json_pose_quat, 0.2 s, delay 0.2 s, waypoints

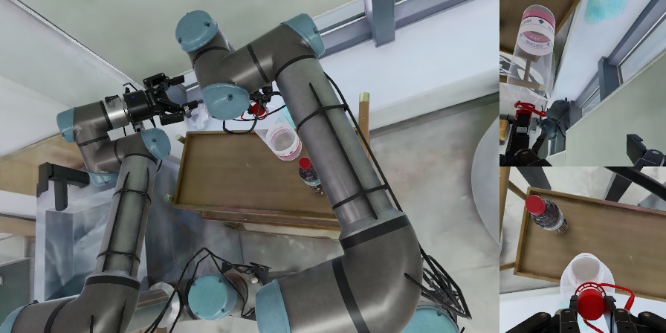R 485 138 592, -4 0 -100, -18 98 1, 32. L 519 308 644, 49 -71 -50, 82 57 0, 87. Camera 139 -187 1347, 23 39 -89, 11 -92 -37
{"right": {"position": [0.485, 0.138, 0.592], "rotation": [0.018, 0.089, -0.996, -0.001], "gripper": 0.032}, "left": {"position": [0.519, 0.308, 0.644], "rotation": [0.442, 0.402, 0.768, -0.230], "gripper": 0.087}}

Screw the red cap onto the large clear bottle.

{"right": {"position": [0.486, 0.137, 0.586], "rotation": [0.021, 0.089, -0.996, 0.000], "gripper": 0.000}, "left": {"position": [0.519, 0.309, 0.645], "rotation": [0.441, 0.402, 0.768, -0.233], "gripper": 0.088}}
